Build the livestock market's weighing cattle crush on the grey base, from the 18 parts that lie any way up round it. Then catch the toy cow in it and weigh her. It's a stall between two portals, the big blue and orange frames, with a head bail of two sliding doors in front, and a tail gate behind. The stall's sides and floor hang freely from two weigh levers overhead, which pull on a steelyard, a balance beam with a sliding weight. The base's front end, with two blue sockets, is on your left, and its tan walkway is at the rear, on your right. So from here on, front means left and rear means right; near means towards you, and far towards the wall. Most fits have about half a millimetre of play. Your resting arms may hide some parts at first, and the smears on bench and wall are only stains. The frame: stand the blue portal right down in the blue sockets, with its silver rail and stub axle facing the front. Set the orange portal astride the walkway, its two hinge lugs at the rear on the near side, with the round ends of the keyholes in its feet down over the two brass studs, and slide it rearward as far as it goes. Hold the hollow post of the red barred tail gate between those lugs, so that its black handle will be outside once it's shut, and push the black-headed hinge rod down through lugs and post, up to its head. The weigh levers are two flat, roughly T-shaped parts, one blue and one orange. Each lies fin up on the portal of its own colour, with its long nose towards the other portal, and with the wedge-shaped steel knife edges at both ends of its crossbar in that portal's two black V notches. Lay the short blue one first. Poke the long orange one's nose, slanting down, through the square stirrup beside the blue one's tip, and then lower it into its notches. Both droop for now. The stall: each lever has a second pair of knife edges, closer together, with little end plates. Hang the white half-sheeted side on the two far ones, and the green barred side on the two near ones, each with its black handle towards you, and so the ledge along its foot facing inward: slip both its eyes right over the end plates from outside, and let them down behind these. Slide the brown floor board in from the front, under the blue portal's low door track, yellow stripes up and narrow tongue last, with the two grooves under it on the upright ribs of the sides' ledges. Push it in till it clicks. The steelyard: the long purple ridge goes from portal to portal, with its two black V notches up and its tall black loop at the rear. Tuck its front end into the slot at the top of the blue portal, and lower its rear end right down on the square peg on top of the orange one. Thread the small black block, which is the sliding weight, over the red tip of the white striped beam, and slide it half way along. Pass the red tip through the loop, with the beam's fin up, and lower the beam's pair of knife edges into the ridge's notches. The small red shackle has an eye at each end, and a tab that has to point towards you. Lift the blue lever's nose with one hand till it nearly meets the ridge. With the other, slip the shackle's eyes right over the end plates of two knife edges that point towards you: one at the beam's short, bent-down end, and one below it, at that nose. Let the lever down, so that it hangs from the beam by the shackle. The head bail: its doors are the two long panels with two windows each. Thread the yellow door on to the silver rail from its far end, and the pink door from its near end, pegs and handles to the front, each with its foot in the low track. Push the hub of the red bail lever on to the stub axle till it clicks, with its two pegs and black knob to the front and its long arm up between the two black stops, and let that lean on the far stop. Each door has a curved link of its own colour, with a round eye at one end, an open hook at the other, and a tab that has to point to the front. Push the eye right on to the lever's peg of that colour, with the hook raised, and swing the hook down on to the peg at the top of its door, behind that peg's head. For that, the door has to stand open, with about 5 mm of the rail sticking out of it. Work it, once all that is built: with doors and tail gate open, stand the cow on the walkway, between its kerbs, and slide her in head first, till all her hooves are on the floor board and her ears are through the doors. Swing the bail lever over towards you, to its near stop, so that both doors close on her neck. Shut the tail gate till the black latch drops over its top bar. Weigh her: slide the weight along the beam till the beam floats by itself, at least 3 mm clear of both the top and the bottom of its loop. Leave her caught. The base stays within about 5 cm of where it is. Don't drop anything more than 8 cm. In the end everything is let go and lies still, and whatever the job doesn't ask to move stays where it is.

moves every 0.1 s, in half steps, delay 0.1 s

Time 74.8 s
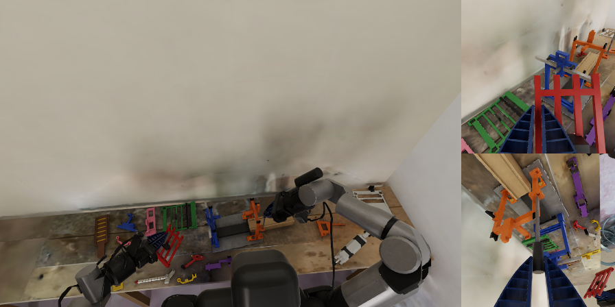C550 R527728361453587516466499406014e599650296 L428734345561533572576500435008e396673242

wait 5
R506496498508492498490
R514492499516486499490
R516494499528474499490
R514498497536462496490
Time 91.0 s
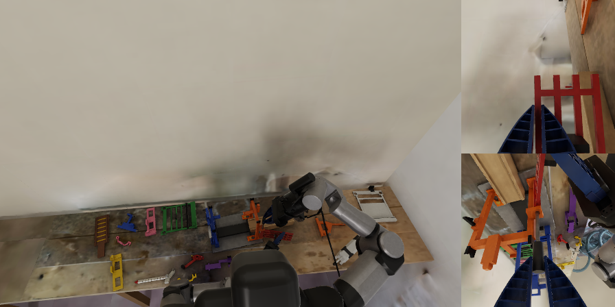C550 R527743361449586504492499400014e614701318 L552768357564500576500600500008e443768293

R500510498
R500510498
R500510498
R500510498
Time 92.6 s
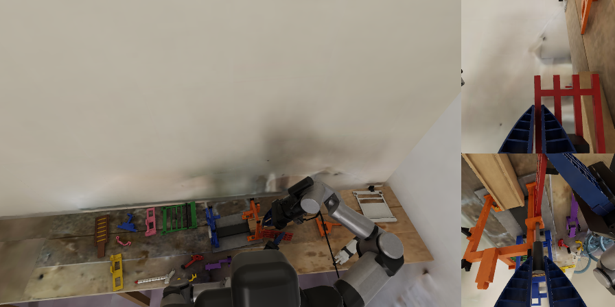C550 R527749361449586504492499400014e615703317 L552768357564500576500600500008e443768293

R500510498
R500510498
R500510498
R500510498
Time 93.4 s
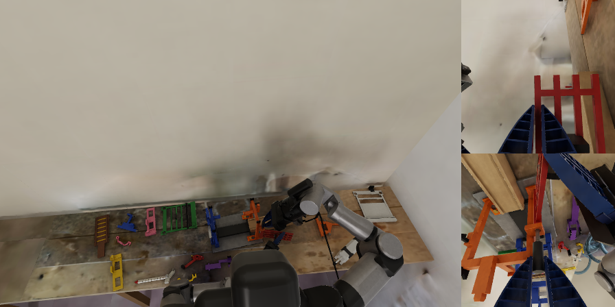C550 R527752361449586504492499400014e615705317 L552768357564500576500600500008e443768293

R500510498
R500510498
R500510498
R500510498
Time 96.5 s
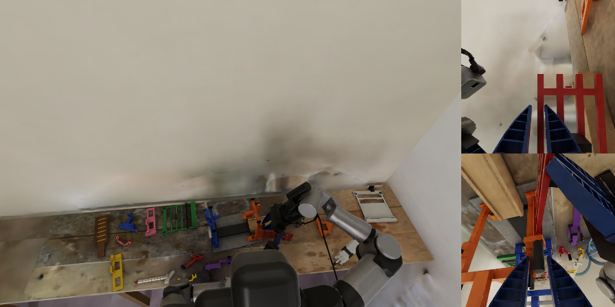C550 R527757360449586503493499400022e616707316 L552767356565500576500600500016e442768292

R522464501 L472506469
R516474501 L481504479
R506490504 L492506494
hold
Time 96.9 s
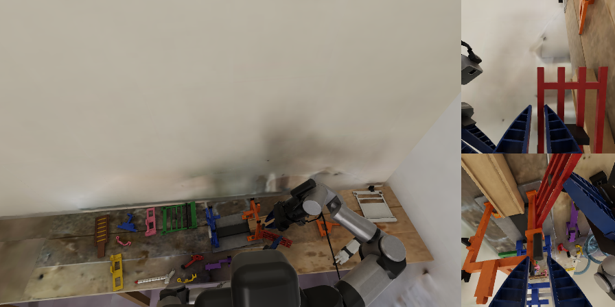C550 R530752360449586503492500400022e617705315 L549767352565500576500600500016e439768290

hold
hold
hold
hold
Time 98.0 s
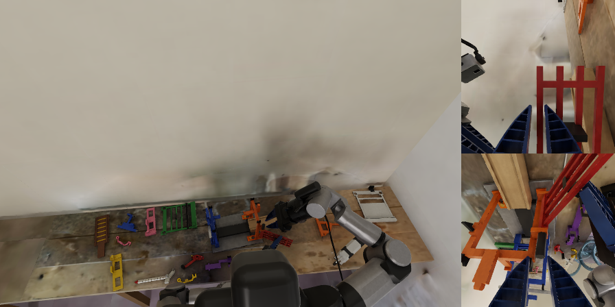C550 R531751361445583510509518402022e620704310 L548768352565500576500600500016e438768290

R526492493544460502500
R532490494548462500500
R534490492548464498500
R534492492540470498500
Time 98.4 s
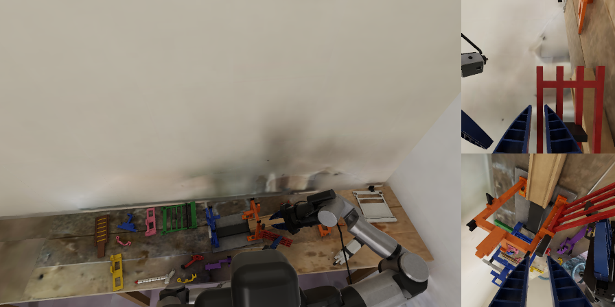C550 R537748360439576521536551422022e626702299 L548768352565500576500600500016e438768290

R532494492534474498500
R528494493532478496500e514516457
R526494493530480496500e510536462
R526488493534476496500
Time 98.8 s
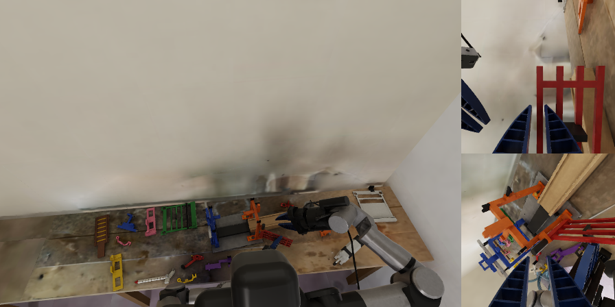C550 R543746360436571529551568447022e630702288 L548768352565500576500600500016e438768290

R532486494540474496500
R538484494546472494500
R542482494550472493500
R542480494555472491500
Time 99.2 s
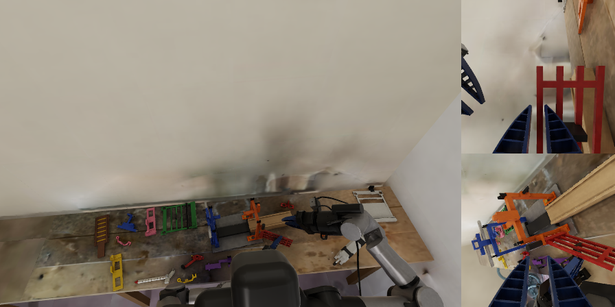C550 R550743359432564536563576483022e630714280 L548768352565500576500600500016e438768290

R540480494555474489500
R540480494555474487500
R538480494555476485500
R536482496555480485500
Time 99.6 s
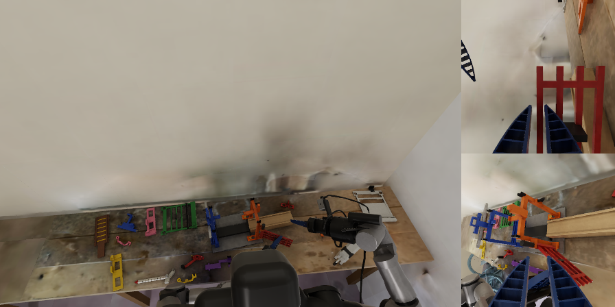C550 R559739357429554546569566529022e627728271 L548768352565500576500600500016e438768290

R534484496555480483500
R530486496555480483500
R528486497555482481500
R524488499553486481500
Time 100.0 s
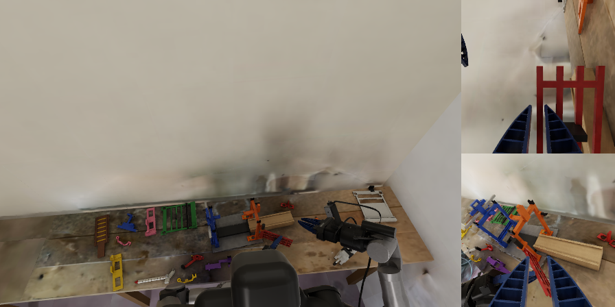C550 R566736356428543554569536563022e621739265 L548768352565500576500600500016e438768290

R520490499551488481500
R510494499539490484500
R506494498529494489500
R502496498514498495500
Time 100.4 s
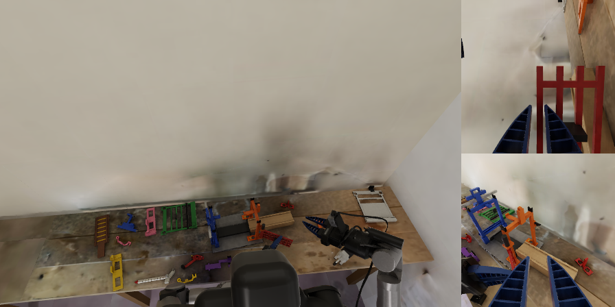C550 R569735356428533561565504576022e616746262 L548768352565500576500600500016e438768290

hold
hold
hold
hold
L497494486500512500516
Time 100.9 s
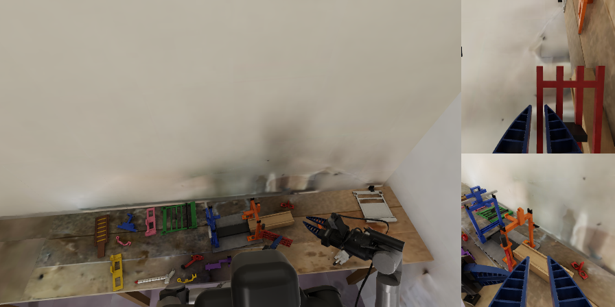C550 R569734356428532562565500576022e614748261 L548768352565500576500600500016e437768290

L491488474500524500516
L476458469502534500509
L462430466502540500500
L447406513502522500500
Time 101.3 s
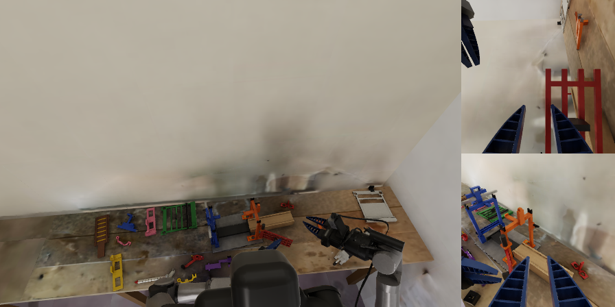C550 R569734356428532562565500576022e614748261 L545763346578501562500600499031e426761295

L443398555
L440398573
L434408581
L430416587
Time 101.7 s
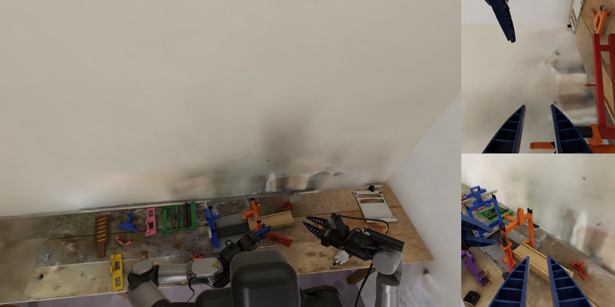C550 R569734356428532562565500576022e614748261 L533744356582501557500600498031e411742304

L427422588
L423438598500494500500
L421448602496486500500
L431482597482468495500
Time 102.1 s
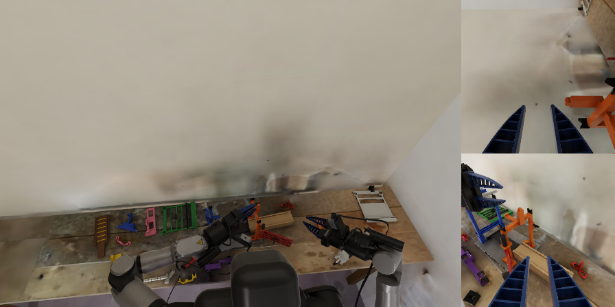C550 R569734356428532562565500576022e614748261 L517731375580502560501600497031e402726306

L445510589472454493500
L463526556470454491500
L474520533475458487500
L477522515477460485500
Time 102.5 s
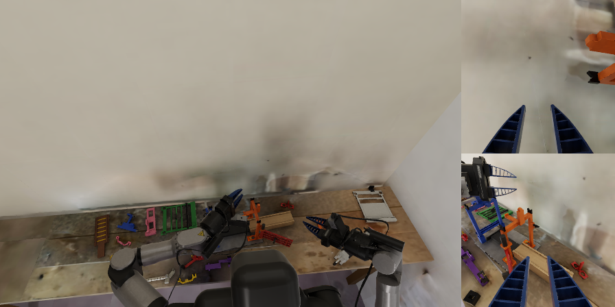C550 R569734356428532562565500576022e614748261 L505733391557511581511597479031e404720310

L469520510479458483500
L449506521479454479500
L424494538479450475500
L403478551485450475500
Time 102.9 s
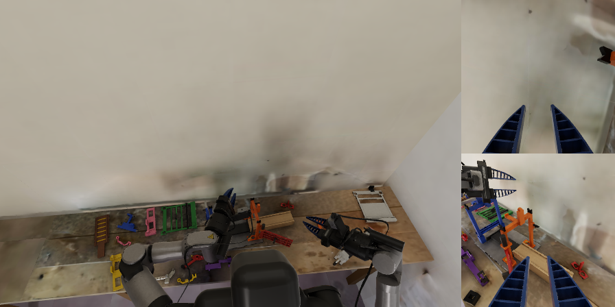C550 R569734356428532562565500576022e614748261 L494737396528520594533590471031e411724315

L391468557487454475500
L381470550489454475500
L374472544491454476500
L372484530491456476500
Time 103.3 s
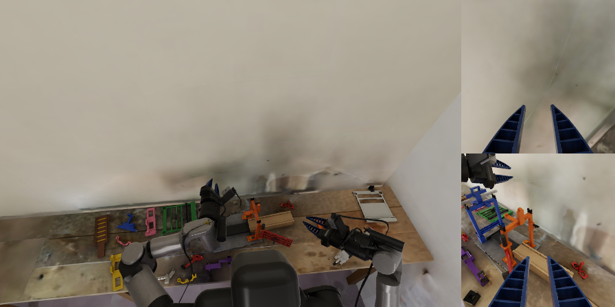C550 R569734356428532562565500576022e614748261 L470733406499527596558579478031e411722316

L367490521493456476500
L365502509493456474500
L364506499495456474500
L367514483495456474500
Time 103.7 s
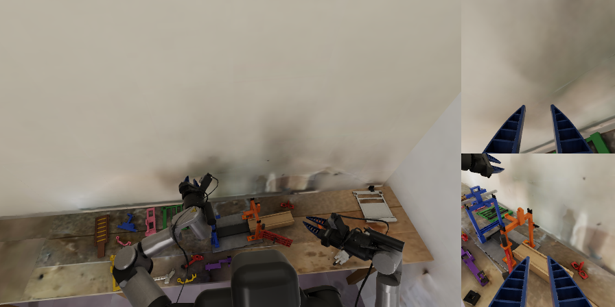C550 R569734356428532562565500576022e614748261 L443732410475535590576565496031e407720313

L369520471495456474500
L376530460497456472500
L378536450497454472500
L385552446498452470500
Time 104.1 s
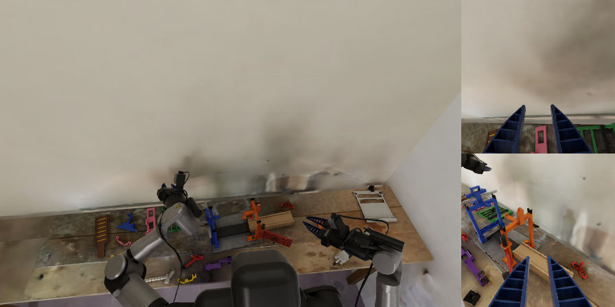C550 R569734356428532562565500576022e614748261 L416737403455544578585548522031e402721307

L390560448500450468500e476502469
L396578455500450466500e483506475
L400582461500448466500
L410596463500446464500
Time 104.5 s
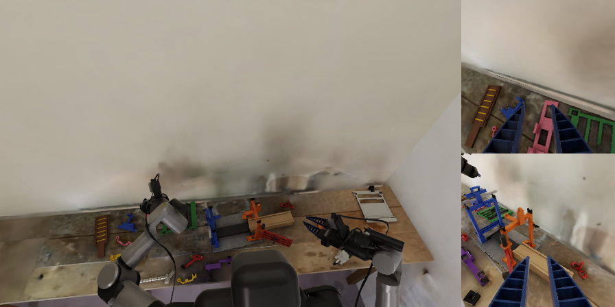C550 R569734356428532562565500576022e614748261 L394750393442557559580527553031e398723301

L418600466502446464500
L427602468500446462500
L433600469502446460500
L445592471502448462500e513512511
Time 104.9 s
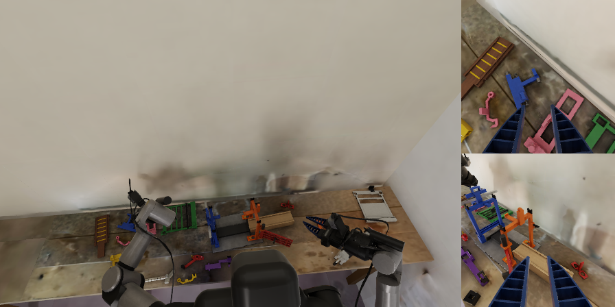C550 R569734356428532562565500576022e614748261 L377770386440572535557507582031e400729301

L453588472502450462500e515506517
L471560485501462472500
L484542493501472478500
L498518502503486488500
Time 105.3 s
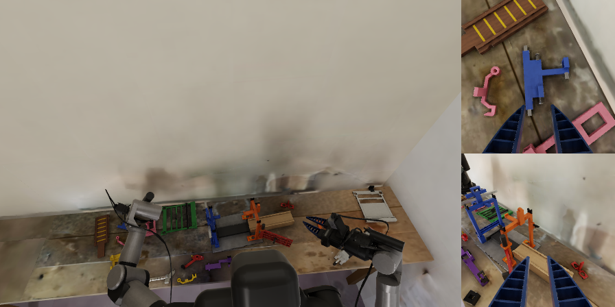C550 R569734356428532562565500576022e614748261 L368786380450585518529497596031e403731303

L502504502502496496500
L506500504
L504500504
L504502502
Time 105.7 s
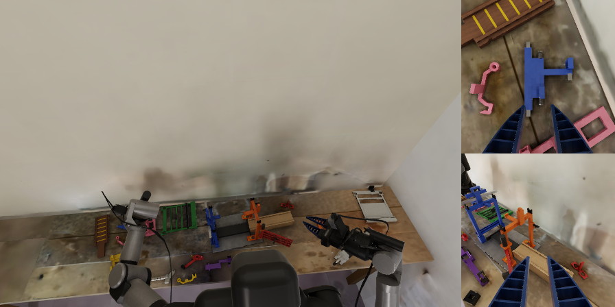C550 R569734356428532562565500576022e614748261 L367787380452586517525495597031e404731305

L504502502
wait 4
L494514508
L485530513500500498500
L481534511
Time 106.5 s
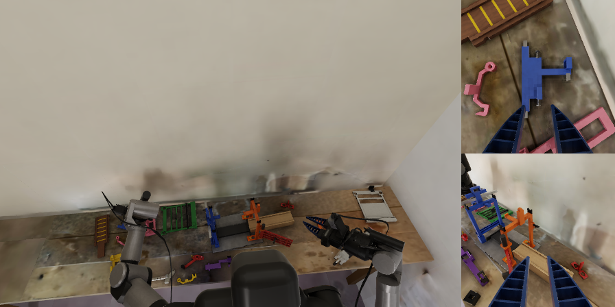C550 R569734356428532562565500576022e614748261 L367790381453587517525494597031e404731305

L480532509
L486526505
L490518503
L494506504
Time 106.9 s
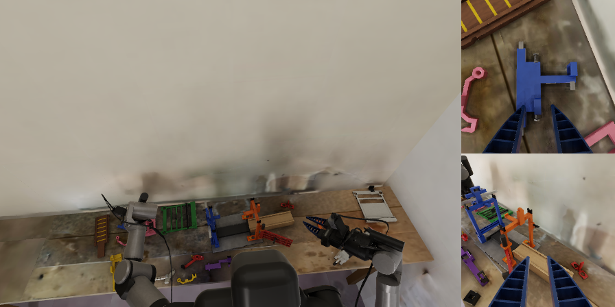C550 R569734356428532562565500576022e614748261 L363796383453587517524494597031e407732308

hold
hold
hold
L498498500500500500468
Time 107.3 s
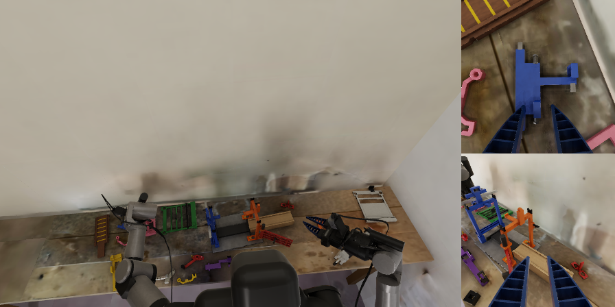C550 R569734356428532562565500576022e614748261 L363797383453587517524494597031e408732308

L498498500500500500468
L498500500500500500483
L500500500500500500493
L500500500500500500493
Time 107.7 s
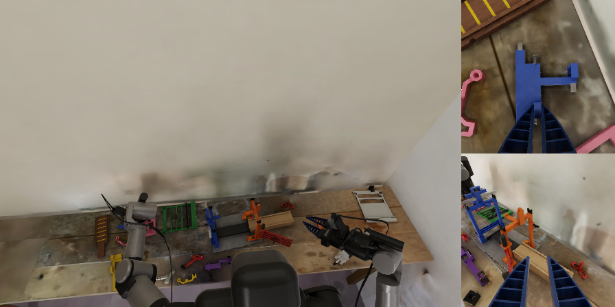C550 R569734356428532562565500576022e614748261 L363797383453587517525494597008e407732308

L500500500500500500493
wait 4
L500482500
L500464500
L512446501498510502493
L528438497498518504493
L548436494496526506493
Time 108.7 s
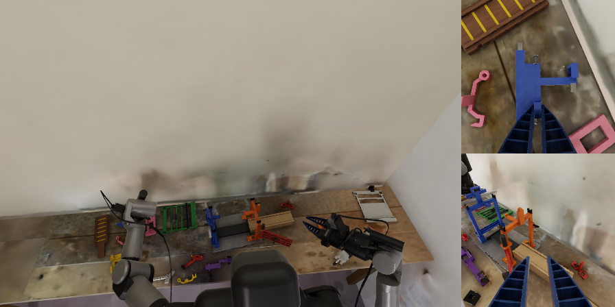C550 R569734356428532562565500576022e614748261 L365789383453587518529496596008e405730307

L563434489494532506493
L571436492494530506493
L569440489494526506493
L577440492496526504493
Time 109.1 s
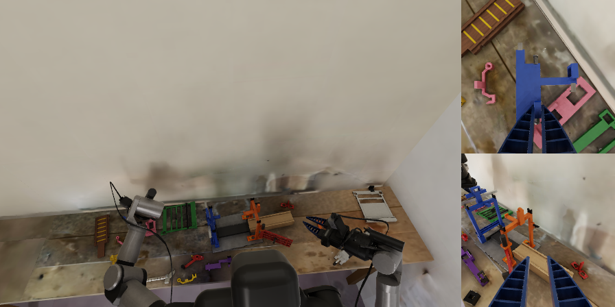C550 R569734356428532562565500576022e614748261 L379776381454586523548502588008e401727303

L580436494498524504493e490462503
L576442496498522504493e494456510
L568446495496520504493
L566452495496516504493
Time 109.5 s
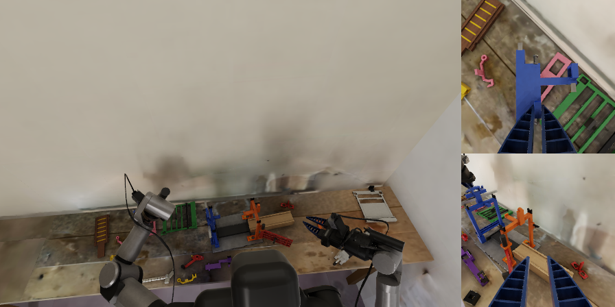C550 R569734356428532562565500576022e614748261 L395764379457586528562506578008e400720304

L568454497498516502493
L562456497498516504493
L558456497500514504493
L556460497500514504493
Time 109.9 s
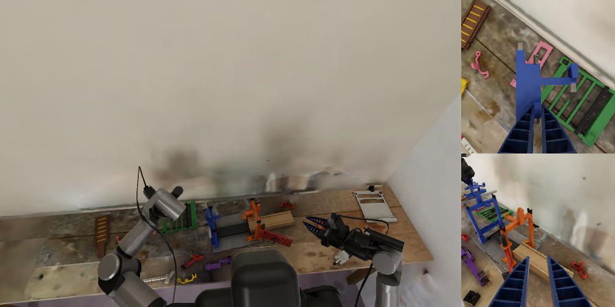C550 R569734356428532562565500576022e614748261 L409755378459586530570508571008e401712308

L554462499498514502493
L556462499498512502493
L558460499500512502493e521446517
L562460497500514504493
